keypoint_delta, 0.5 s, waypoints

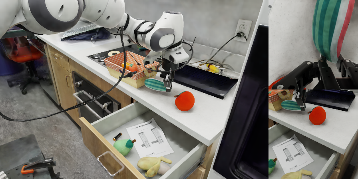R 165 463 792, 6 100 7, 36 -8 93, 23. Camera 695, 0 51 86, 100 0 0

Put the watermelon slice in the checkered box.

R458383529518498521491502481
